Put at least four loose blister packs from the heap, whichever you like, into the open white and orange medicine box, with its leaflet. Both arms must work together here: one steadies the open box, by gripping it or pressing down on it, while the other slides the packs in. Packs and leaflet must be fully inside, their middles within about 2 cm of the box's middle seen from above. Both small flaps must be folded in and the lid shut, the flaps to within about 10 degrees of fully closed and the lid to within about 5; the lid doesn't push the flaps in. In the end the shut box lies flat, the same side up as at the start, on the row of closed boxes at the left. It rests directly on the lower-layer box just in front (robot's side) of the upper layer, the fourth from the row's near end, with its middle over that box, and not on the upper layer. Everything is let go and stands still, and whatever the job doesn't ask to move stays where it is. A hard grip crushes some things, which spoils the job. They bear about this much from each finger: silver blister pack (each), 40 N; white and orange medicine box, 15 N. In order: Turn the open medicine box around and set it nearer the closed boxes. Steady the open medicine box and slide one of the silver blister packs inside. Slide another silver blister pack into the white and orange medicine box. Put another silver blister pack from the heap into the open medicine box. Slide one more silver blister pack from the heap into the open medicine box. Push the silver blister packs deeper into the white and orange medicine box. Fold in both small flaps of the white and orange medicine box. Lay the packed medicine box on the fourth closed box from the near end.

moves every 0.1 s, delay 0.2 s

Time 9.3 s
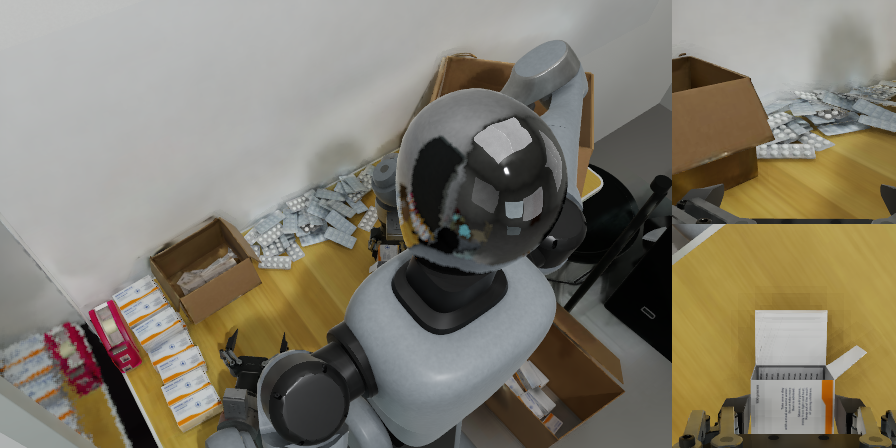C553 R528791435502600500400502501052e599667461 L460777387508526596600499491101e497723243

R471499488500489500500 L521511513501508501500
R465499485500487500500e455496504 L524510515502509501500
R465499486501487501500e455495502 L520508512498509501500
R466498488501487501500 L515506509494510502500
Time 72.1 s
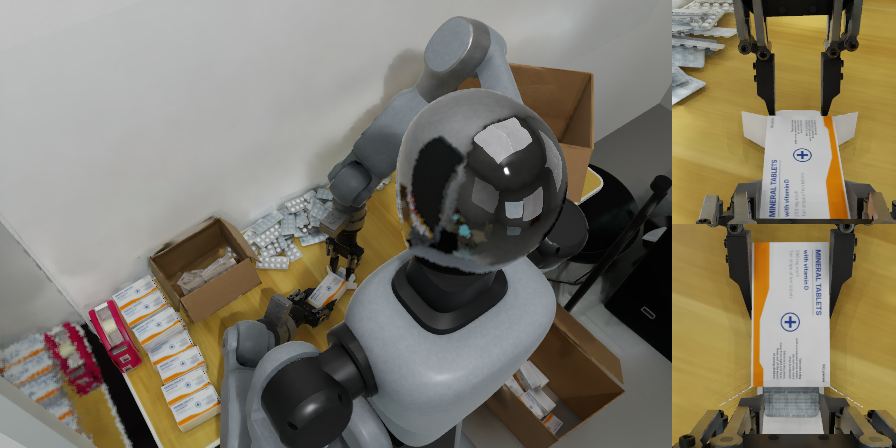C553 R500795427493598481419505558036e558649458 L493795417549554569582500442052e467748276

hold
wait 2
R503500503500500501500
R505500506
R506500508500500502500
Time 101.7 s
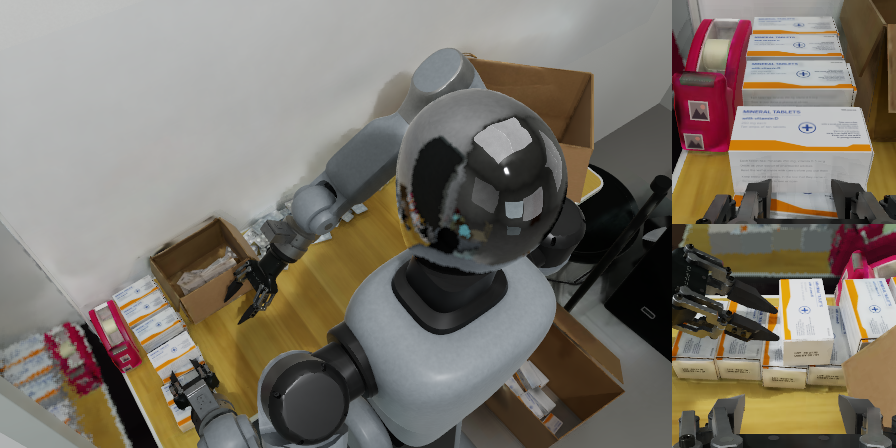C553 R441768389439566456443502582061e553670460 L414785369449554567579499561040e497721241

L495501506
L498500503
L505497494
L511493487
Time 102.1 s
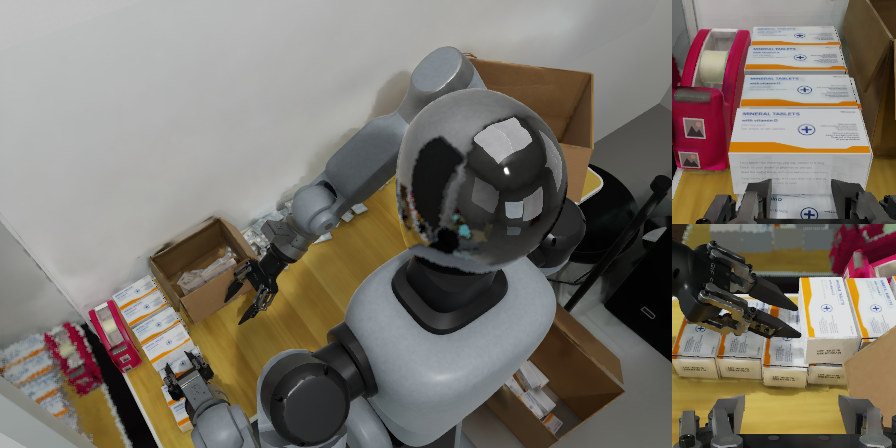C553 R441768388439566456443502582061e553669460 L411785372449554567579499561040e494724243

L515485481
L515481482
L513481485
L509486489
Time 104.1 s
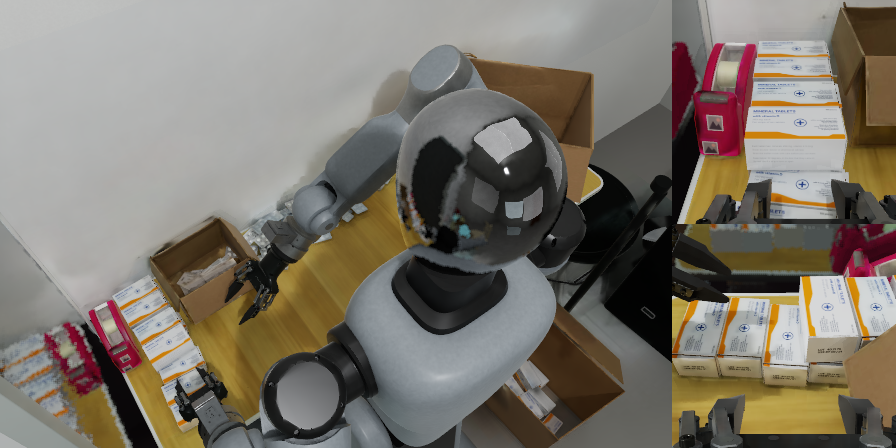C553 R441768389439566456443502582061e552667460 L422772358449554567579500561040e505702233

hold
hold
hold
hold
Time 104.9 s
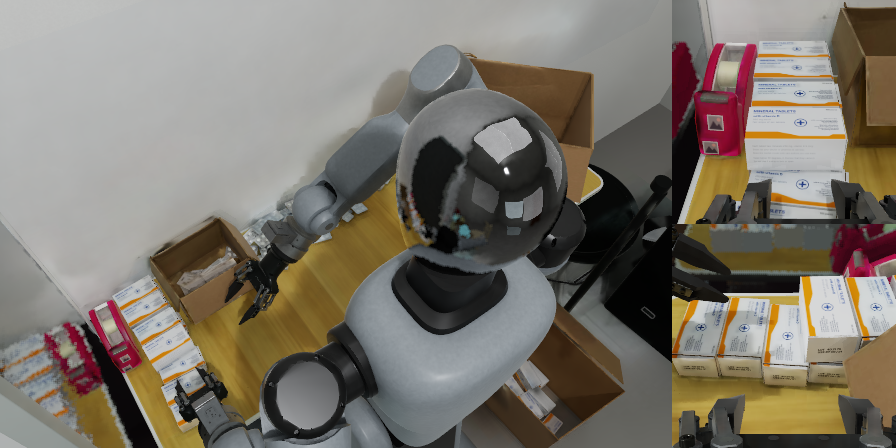C553 R441768389439566456443502582061e552667460 L422772358449554567579500561040e505702233

done
